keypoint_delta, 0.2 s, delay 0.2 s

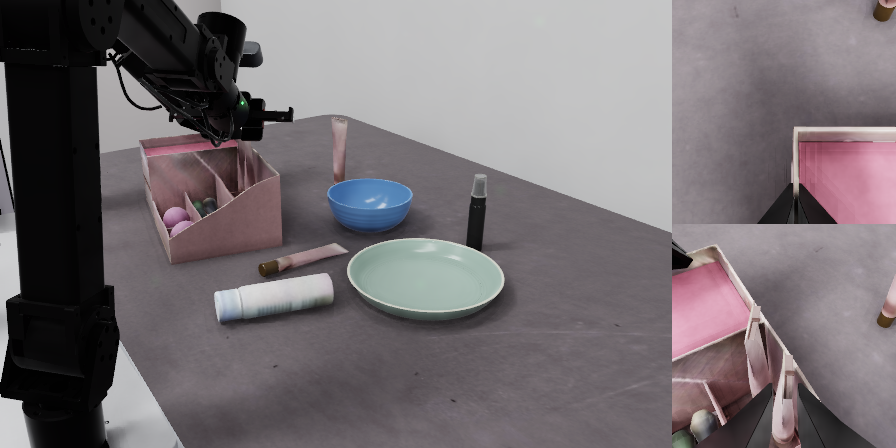R -137 262 927, 10 57 82, 99 0 -12, 12. L -214 304 1086, 59 77 24, 38 0 -92, 2. Camera 415, 0 40 92, 100 0 0

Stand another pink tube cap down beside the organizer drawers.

R588465524432488500494489515 L500500500499500504502500496
